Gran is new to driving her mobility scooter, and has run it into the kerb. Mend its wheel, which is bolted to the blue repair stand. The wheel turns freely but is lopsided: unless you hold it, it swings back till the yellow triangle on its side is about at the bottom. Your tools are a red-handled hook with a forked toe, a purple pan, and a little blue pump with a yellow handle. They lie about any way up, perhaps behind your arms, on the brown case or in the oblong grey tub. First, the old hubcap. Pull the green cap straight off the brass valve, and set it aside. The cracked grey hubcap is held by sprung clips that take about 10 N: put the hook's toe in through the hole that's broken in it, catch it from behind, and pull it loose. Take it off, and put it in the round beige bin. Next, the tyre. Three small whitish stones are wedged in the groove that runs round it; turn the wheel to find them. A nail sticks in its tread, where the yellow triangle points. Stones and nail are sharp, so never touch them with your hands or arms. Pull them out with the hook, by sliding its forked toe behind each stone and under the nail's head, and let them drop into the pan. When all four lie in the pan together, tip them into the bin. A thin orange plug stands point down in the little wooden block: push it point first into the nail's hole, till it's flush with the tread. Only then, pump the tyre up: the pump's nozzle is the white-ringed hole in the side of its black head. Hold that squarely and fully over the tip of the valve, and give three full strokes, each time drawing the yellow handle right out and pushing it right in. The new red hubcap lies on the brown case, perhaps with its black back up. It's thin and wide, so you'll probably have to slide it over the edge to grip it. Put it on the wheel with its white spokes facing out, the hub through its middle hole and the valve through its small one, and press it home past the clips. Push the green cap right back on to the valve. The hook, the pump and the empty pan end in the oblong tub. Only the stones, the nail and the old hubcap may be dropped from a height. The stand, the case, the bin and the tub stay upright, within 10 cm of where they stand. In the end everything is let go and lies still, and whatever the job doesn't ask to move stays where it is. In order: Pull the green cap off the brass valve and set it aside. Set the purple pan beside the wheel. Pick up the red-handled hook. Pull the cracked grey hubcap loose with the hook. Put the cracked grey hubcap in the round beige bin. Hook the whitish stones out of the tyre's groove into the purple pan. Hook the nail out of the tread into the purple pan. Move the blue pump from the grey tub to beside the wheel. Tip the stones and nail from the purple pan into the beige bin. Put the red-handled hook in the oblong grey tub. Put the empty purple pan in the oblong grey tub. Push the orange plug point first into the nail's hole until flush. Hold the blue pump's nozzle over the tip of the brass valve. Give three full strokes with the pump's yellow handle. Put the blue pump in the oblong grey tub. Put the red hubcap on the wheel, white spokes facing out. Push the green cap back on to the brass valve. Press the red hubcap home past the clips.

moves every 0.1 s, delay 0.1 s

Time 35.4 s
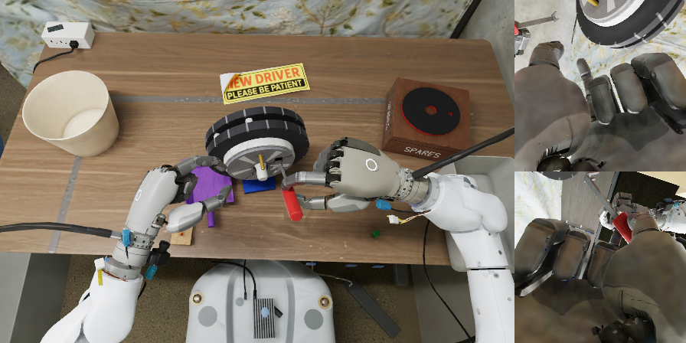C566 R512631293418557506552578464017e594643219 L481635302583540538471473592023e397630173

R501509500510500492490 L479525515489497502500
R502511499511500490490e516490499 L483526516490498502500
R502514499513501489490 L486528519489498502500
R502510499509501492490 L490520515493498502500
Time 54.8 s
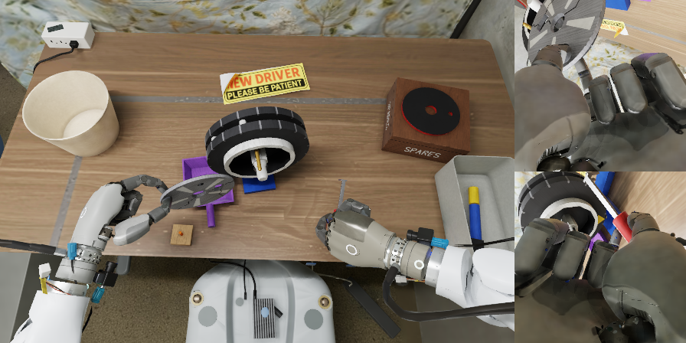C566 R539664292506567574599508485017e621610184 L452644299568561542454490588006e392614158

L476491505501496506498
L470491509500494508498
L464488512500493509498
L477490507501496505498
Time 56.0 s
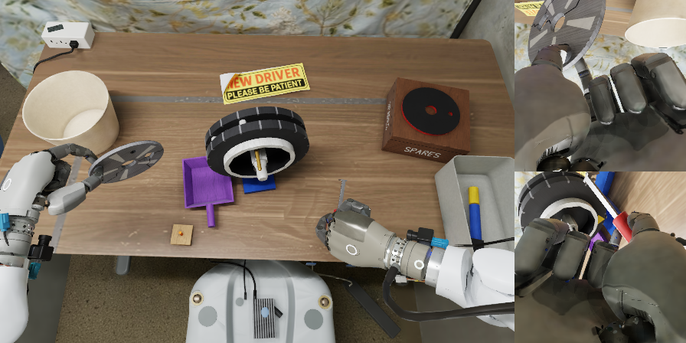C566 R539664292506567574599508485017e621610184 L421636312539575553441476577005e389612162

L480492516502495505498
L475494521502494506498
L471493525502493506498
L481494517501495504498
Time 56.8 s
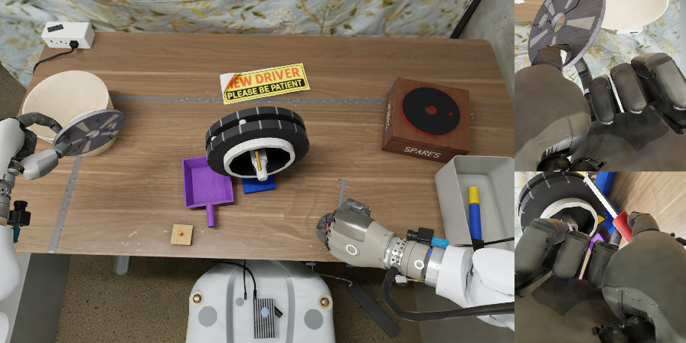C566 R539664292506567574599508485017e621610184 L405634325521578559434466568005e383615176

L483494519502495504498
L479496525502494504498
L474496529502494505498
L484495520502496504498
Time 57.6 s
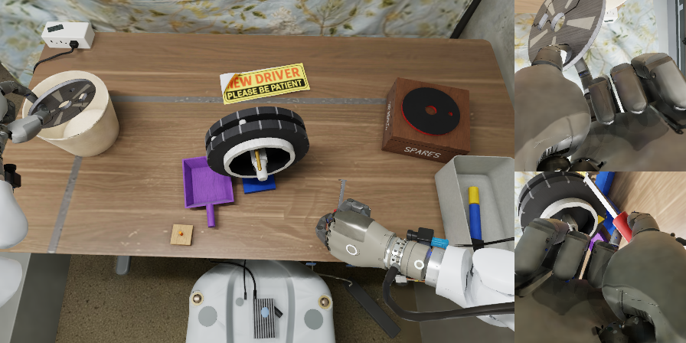C566 R539664292506567574599508485017e621610184 L389633344503577564429457556005e379616195

L485498521502496503498
L481502526502495504498
L477504529501494504498
L485514520501496503498
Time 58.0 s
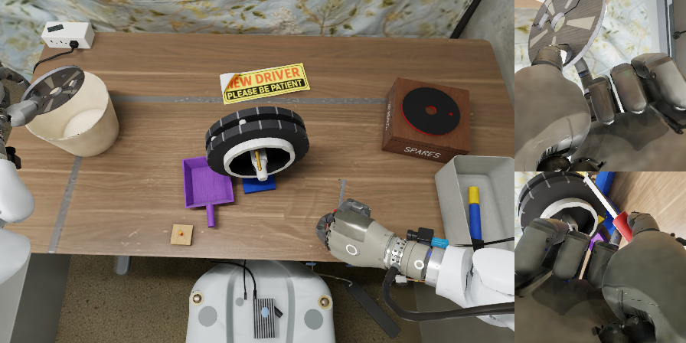C566 R539664292506567574599508485017e621610184 L382634353495576564428453551005e379616204

L493525511502498502498
L498526504
L499528501
L499524501
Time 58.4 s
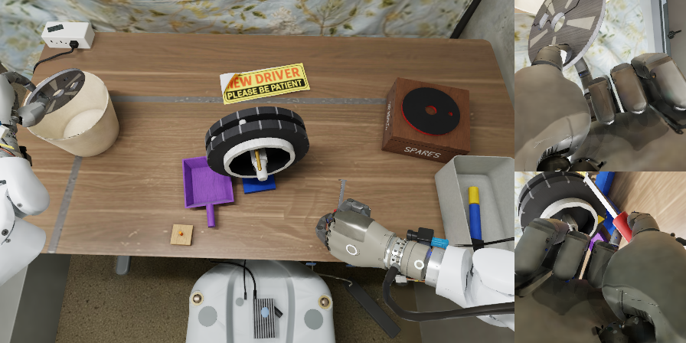C566 R539664292506567574599508485017e621610184 L380643356493575566429450549005e381620208

L499527500
L499516500
L499511501
L499510502
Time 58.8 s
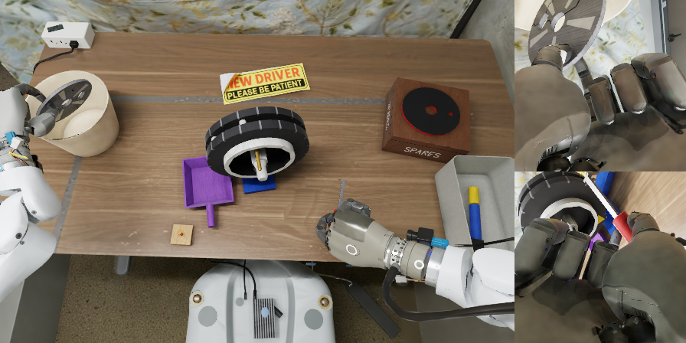C566 R539664292506567574599508485017e621610184 L380651356493575566428450549005e383623208

L499512501
L499510500
L499507500
L499506501
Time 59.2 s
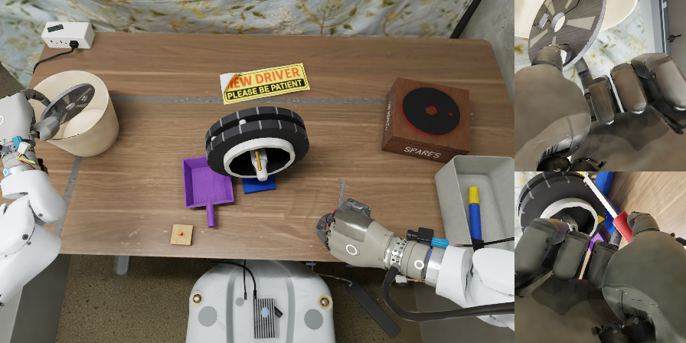C566 R539664292506567574599508485017e621610184 L380656355493575565428451549005e384624208

L499506501
L499506501
L499505500
L499502500500499500524
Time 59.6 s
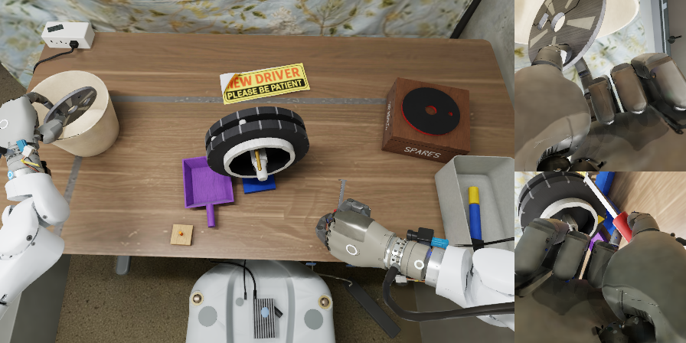C566 R539664292506567574599508485017e621610184 L380659355493575565428451549005e385625208

L499500501500499500524
L500499501500500500514
hold
hold
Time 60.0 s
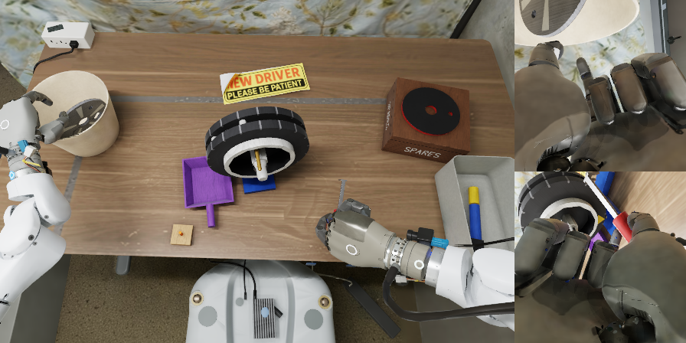C566 R539664292506567574599508485017e621610184 L380659356493575565428451549024e385626208

hold
hold
hold
hold
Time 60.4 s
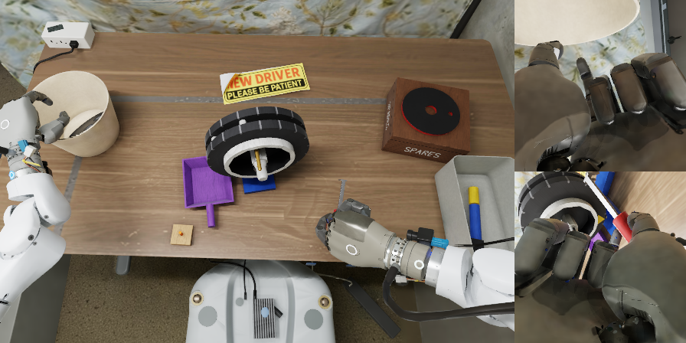C566 R539664292506567574599508485017e621610184 L380659356493575565428451549024e385625208

hold
hold
hold
R492491505506505503490 L500483500
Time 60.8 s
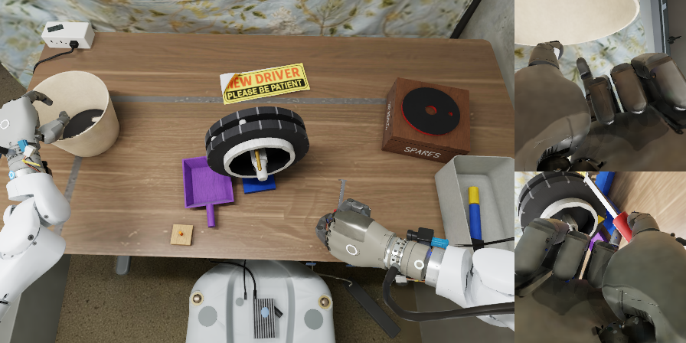C566 R539664292506567574599508485017e620611182 L380659356493575565428451549024e384625208

R485483509511510505490 L500467499
R478478507512511507490 L509455492502502496500
R477476506512512508490 L517457482501504492500
R481477505510510507490 L521468476501506491500
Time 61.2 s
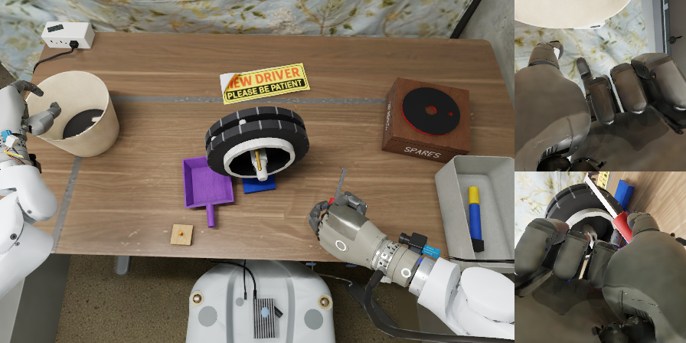C566 R535656298515553583594518471017e615616176 L383645353499576565426456551024e382621204

R484480502507508507490 L520476475501506491500
R487481504507508506490 L520483474500505491500
R490487502504505504490 L513489482500503494500
R491485502504505504490 L515488482500504493500
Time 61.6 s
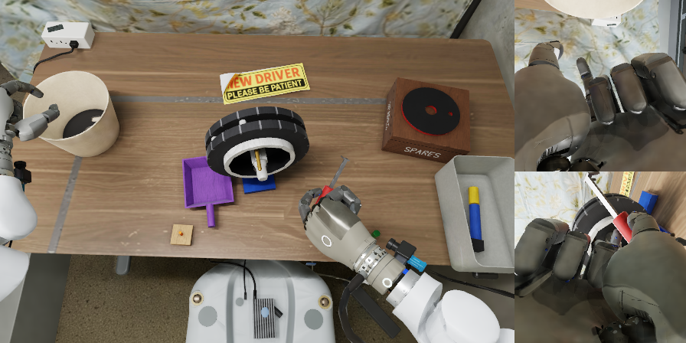C566 R530649299521547586589527464017e610622172 L391637344512574566425463556024e381618194

R493479506506508504490 L520485479500505491500
R490476506507509506490 L522480476501505490500
R491483503505505505490e496507504 L514487483501503493500
R492482503504505504490e497507507 L514488483501503493500
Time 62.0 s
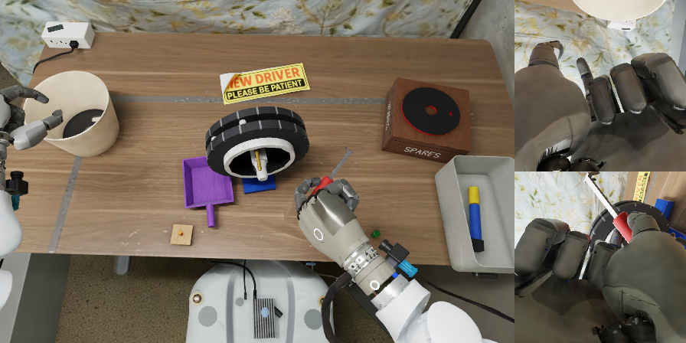C566 R528641301528541587583536457017e606626171 L398631337525572565425472560024e383619186

R494478506505507503490 L520485480500505491500
R491471507507508505490 L524481478501506489500
R493479505505506505490 L514486485501503493500
R493479505504506505490 L515487485501503493505
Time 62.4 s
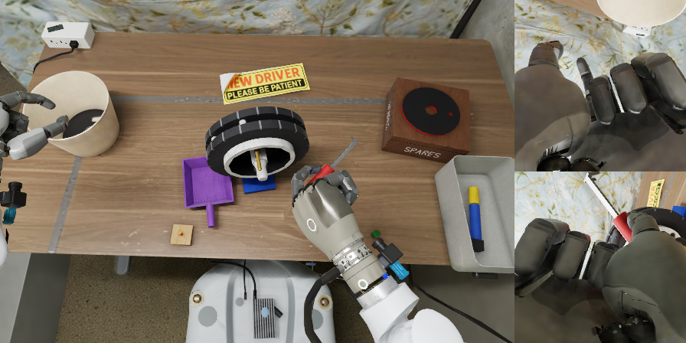C566 R527633304535536586576542451017e602632174 L406626330538568563426481565024e386620179

R496474508505508504490 L521485482500505490505
R494469509506508505490e483522520 L525482479501506489500
R494478505504505504490 L514486486501503493500
R495477507505506504490 L516488487501503493500
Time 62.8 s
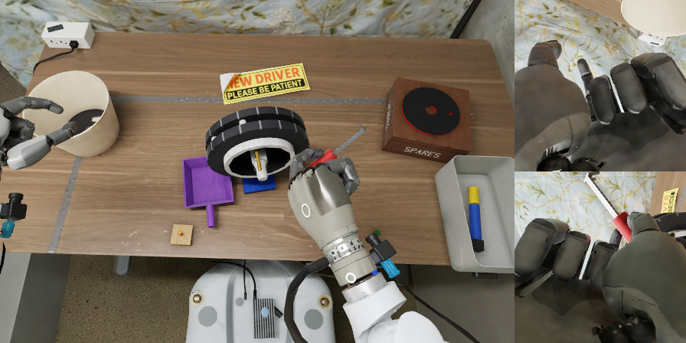C566 R527625307543533584569548446017e596638179 L414621324550563560429490570028e389622174

R499472510506509505490 L522486484501504490500
R496468511507509506490 L526483482501505488500
R497467514507509505490 L527482483501506488500
R498466516507509505490e471520539 L528482483501506488500
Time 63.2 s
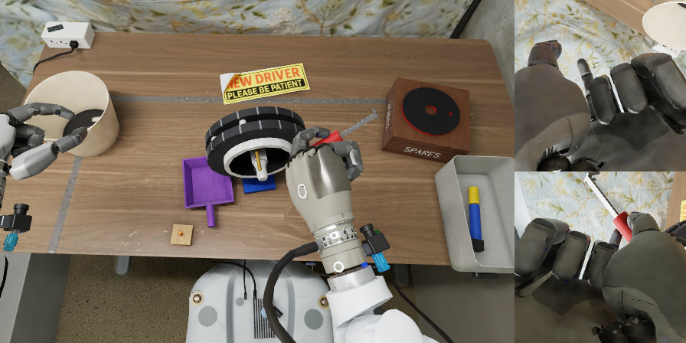C566 R528613311554529579557557441017e586646188 L425615317564553556434502575028e394625169

R499467516507509505490e472516539 L525484485501505489500
R499467518507509505490 L526486487501505489505
R500468520508509506490 L528486488501505488505
R500469519508509505490 L527486489501505488500
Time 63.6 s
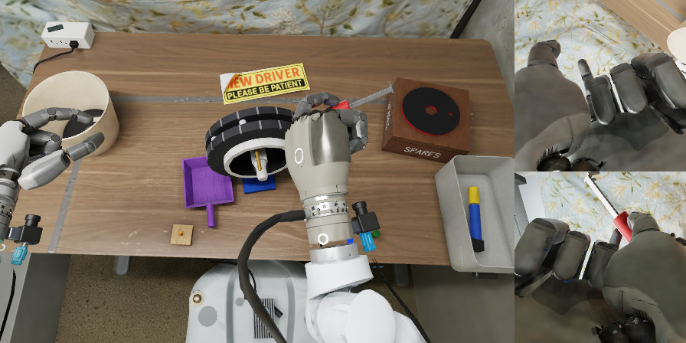C566 R529601318563525573544566439017e575652201 L436609311576540550441512580032e399629166

R498482511504504503490 L529487490501505487500
R497493504e502499516 L532488490502506486500e510506496
Re509498510 L528490492502505489500e506503497
R500497500 L528493494501505489500
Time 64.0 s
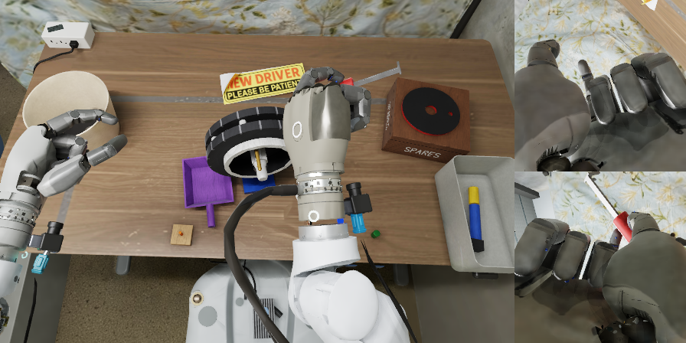C566 R529597321565525572540569440017e571653208 L447605307586526545450519584032e404632165

R499498500 L533492494500506486500
L529492495501506488500
L529492498502506488500
L533494499501506486500
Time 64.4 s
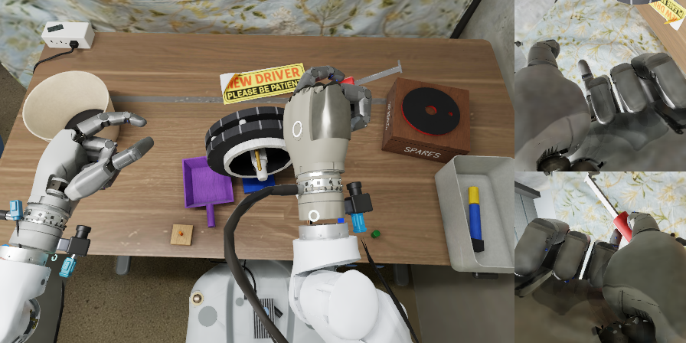C566 R529597321565525572540569440017e572653209 L459602305592510538461526588032e407635166

Re507498507 L528496499501505488500e505507507
Re507498508 L529496501501506487505e504508509
L534499504501507486505
L529499503501506489500
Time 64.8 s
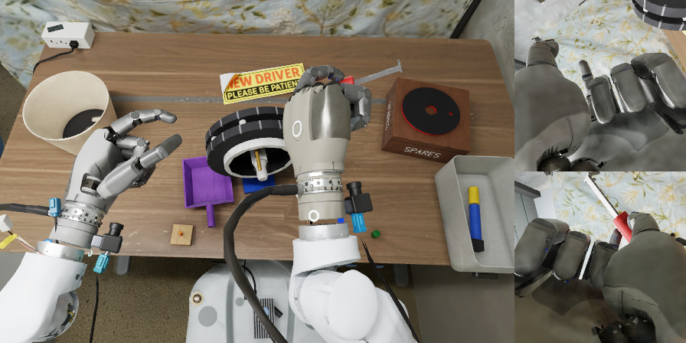C566 R529597321565524572540569440017e573653210 L469601306595495531471530591035e410638169

L530499505501505488500
L533500508501506486500
L530501506501506487500
L529501508502506488500
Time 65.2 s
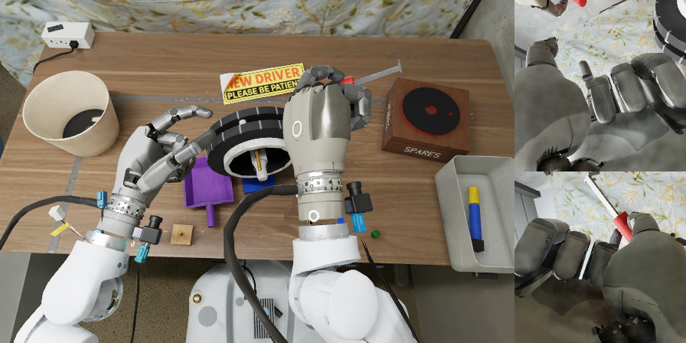C566 R529597321565525572540569440017e573652211 L481601308595478524484533593036e415643175

L533502511502506486500
Re505498505 L530503511501505488500
Re505498506 L530504512501506488500
L532504514502507487500
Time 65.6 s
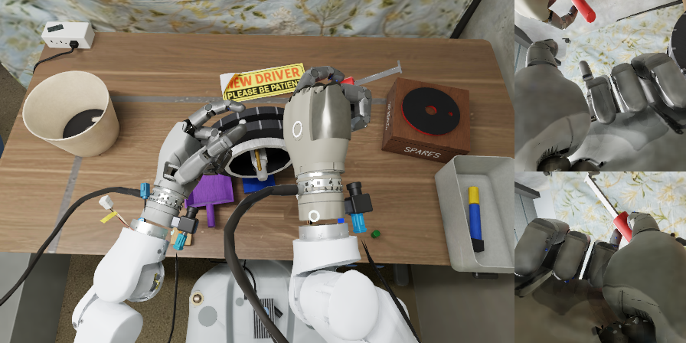C566 R529596321565525572540569440017e574652211 L494603312591460515498532595036e425649182

L530505514501506488500
L529505514501505489500
L527504514502505489500
L524505514501505490500
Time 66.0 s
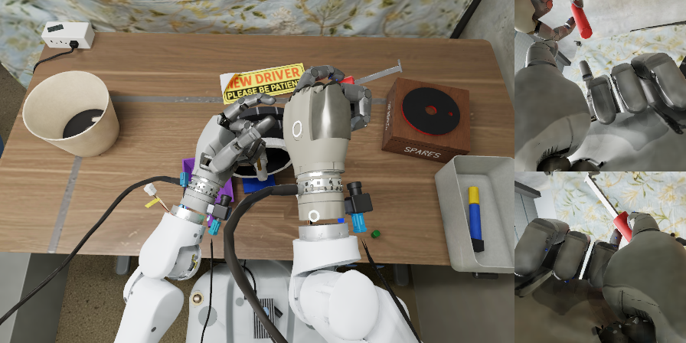C566 R529596321565525572540569440017e575652212 L504605317585448508509530595036e433652190

L520503512501504492500
L512501507501502496500
L510498504
L510496502501500498500
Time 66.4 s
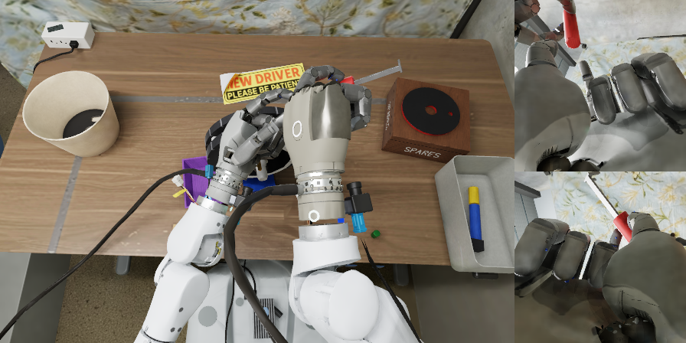C566 R529597321565525572540569440017e575652212 L510607320581441504516528595036e440653196

L511495501
L510497501e502501506
L508496502e501500506
Re504499504 L508497501500501499500
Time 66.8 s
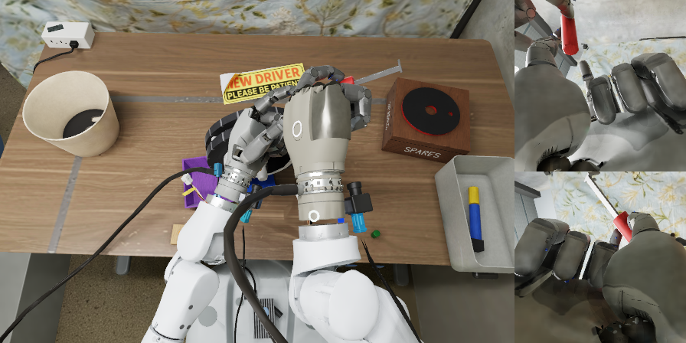C566 R529597321565525572540569440017e575652212 L514606321580440504516527595036e442654198

Re504498505 L508497501
L508498501
L505498501
L502498501
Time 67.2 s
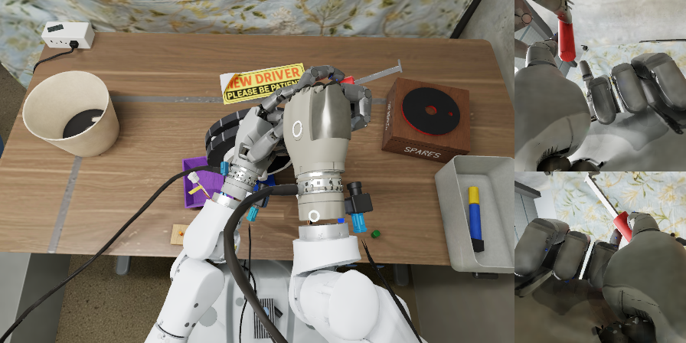C566 R529596321565525572540569440017e576652213 L517606321579439503517527595036e443654199

L501498501
L501498500
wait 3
L504494500497500499500
L509490500494499499500
L511489498496500499500
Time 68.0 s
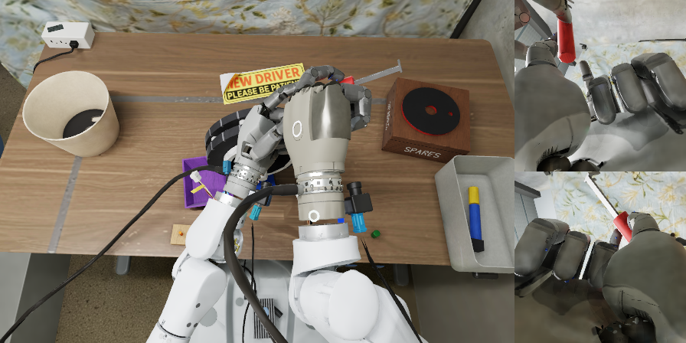C566 R529597321565525572540569440017e576652213 L518604322579439506516530594036e444654199

L511491498
L506496500
L503498499
L501500500500500501463
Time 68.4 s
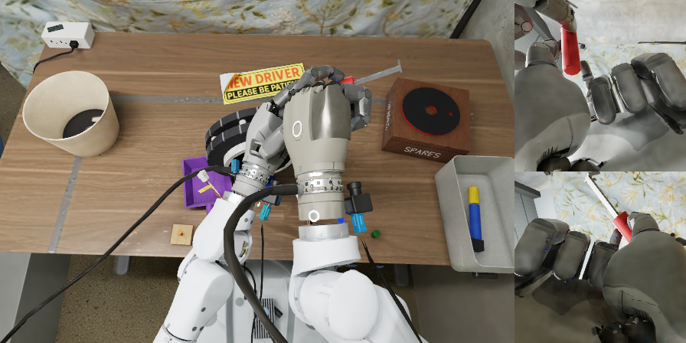C566 R529597321565525572540569440017e576652213 L521601322578438507517532593036e446654199

L501500500500500501463
L500500500500500500486
L500500500500500500486
L500500500500500500486
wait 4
R500500500500500500519
R500500500500500500519
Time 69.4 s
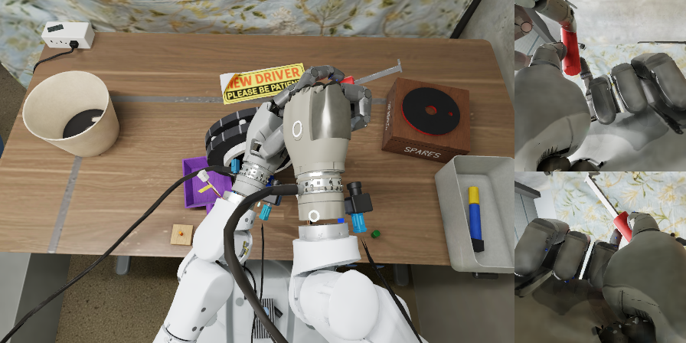C566 R529597321565525572540569440017e576652213 L521601322579439507517532593017e446654199

R500500500500500500513
hold
hold
hold
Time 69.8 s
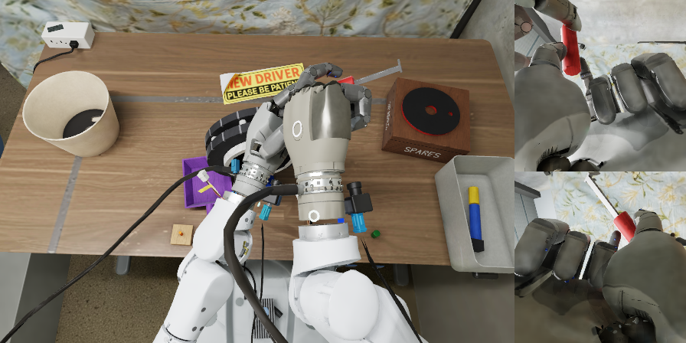C566 R529597321565525572540569440030e575652213 L521601322579439507517532593017e446654199

hold
R494498494
R490497489
R487496488
R492497493
R493497494500500501506
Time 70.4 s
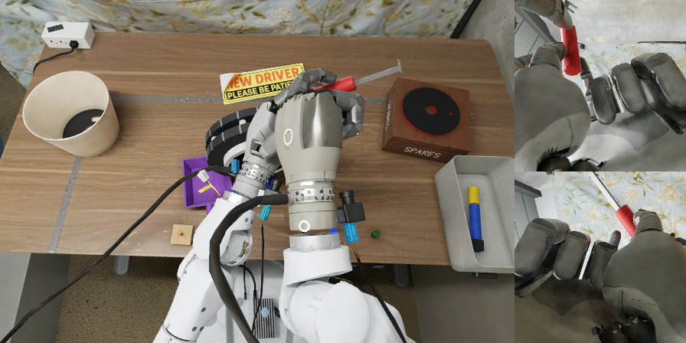C566 R525596317565524572540569440030e573652213 L521601322579439507517532593017e446654199

R495496494500500500506
R493496494e498500505
R495497494
R494497494
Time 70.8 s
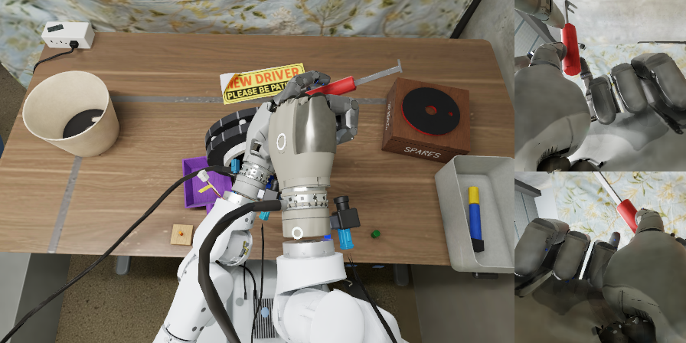C566 R524595315565524572540569440035e572652214 L521601322579439507517532593017e446654199

R494497494
R495497495
R497498497
R499499499
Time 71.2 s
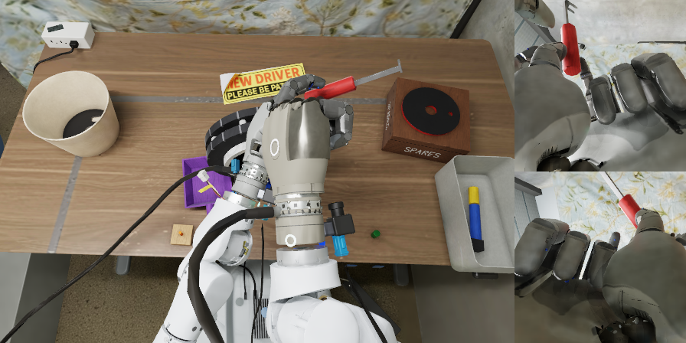C566 R522595314565524572541569440035e571653215 L521601322579439507517532593017e446654199

hold
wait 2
L486504500496500502490
L471508500492500503490
L462511501491499504490
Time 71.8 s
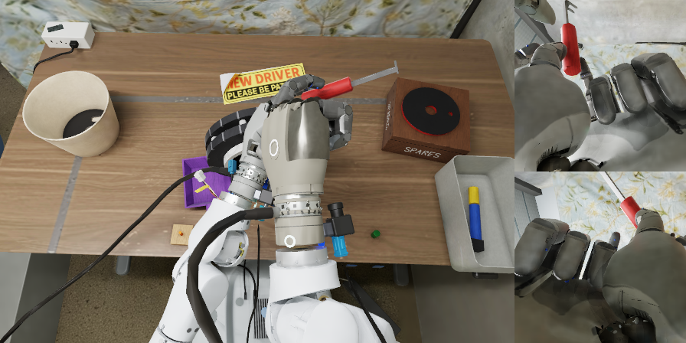C566 R522594314565524572541569440035e571653215 L516603322579440510517537591017e443653197

L472508500494499504490
L472508500494499504490
L467510500492499504490
L462512501491498505490
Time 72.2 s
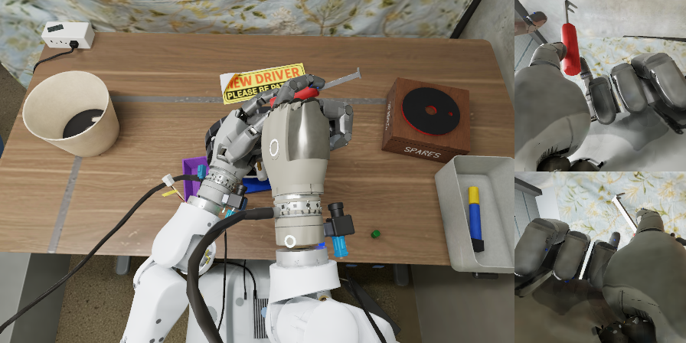C566 R522594314565524572540569440035e571653215 L505606322582445516515548587017e435653192

L472508500493499504490
L472508500493499504490
L467511501492499504490
L461513502491498505490
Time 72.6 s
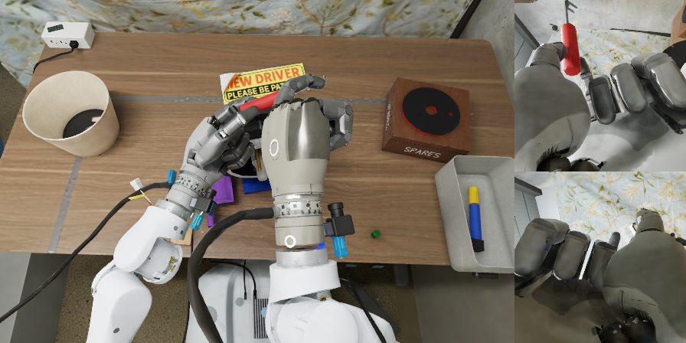C566 R522594314565524572540569440035e571653214 L493610322584451522512558581017e428651189

L471509502494498504490
R500510498499496500512 L472508501494498504490
R499521496499491499512 L468512500491499504490
R502529495498490497506e550486474 L461514502490498506490e477493500
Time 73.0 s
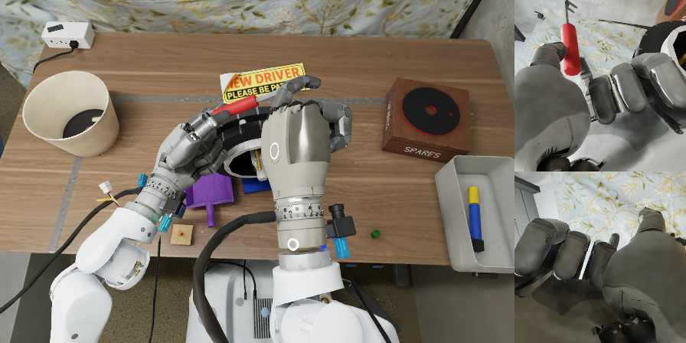C566 R521596313561525575543569442043e575652213 L484613322586456527510566575017e423650188

R504523497498493497500e538487483 L470509502494498505490e482494501
R504522497498493497514 L471509502494499505490
R502527496498490498514 L469512501491500504490
R502533495498490498507 L461514503491498506490
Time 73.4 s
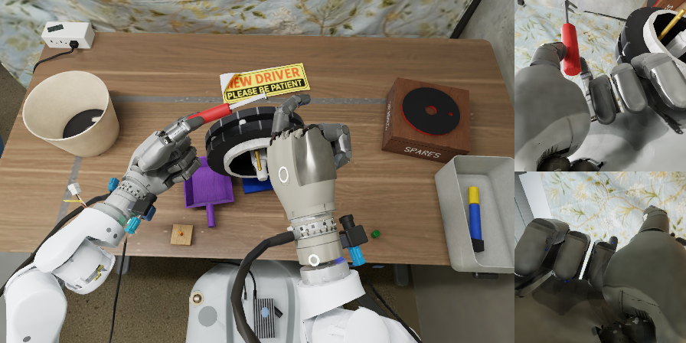C566 R521605312551526582551568447055e590646204 L472618322588464532506575566017e417648188

R504526496498494498500 L470509503494498505490
R503529496498493498515 L471511503494498504490
R501532495499490499515 L469514502492499504490
R503540495498490499507 L462517504490498506490
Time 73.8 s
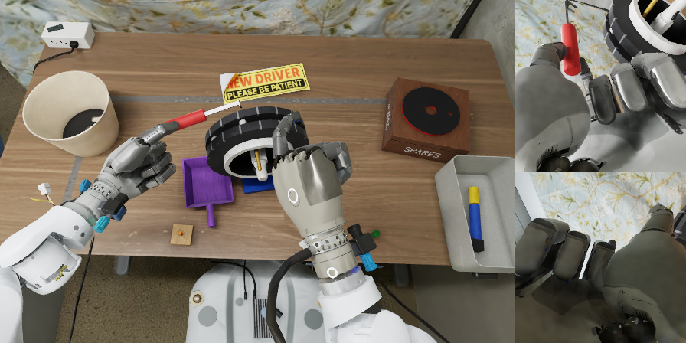C566 R520616309538527589559567455071e604636197 L459624322589474537501583556017e410645190

R503531496498493498500 L471511504493498505490
R503530496499494498515 L472512504494499504490e476486505
R501533495501492500515 L471517501491501504490e469480504
R501541495500491500508 L464523502489500506490
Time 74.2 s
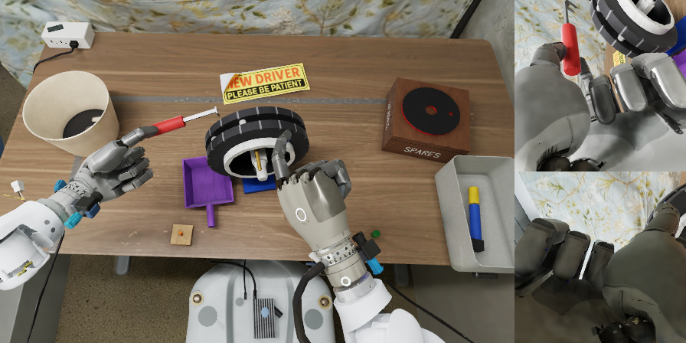C566 R520627308527526593563568463084e612628193 L449629322590483539497589546017e402640193

R502532496499494499500 L473516502493499505490
R502531495500494499507 L477516503493500505490e474477504
R500534494502493500507 L477523501490503505490e467469506
R501543494502493499500 L471531502488503507490
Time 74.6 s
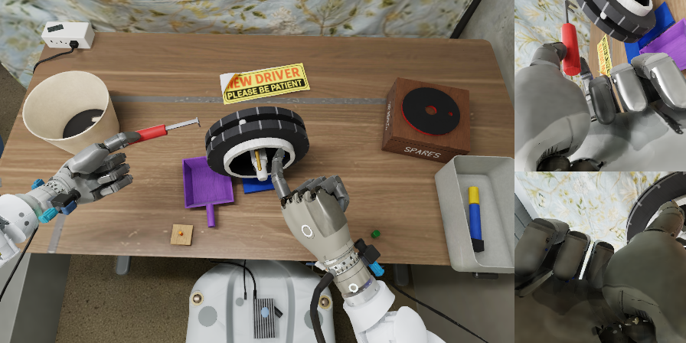C566 R520637306518525595566569470090e614625192 L440635323591492540492593537017e393634195

R501530496500495499500 L481521501492502504490
R502528497501496498500 L492517502494503503490e481476508
R500527497504494498500 L498519501494505503490e479472510
R501532497503495498500 L497523500493505505490
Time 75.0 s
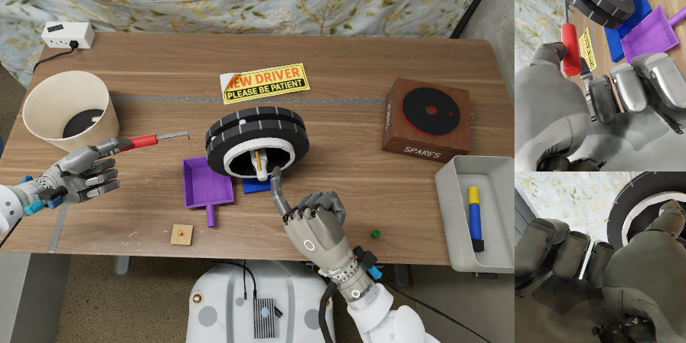C566 R520651304509521597569569479091e612627192 L434644324594502535488596526017e384624199

R501526498503496499500 L498520500494504504490
R501518499502497499500 L499512501496503502490
R500511505 L504506502e492486505
R499505509 L508503502e493487502
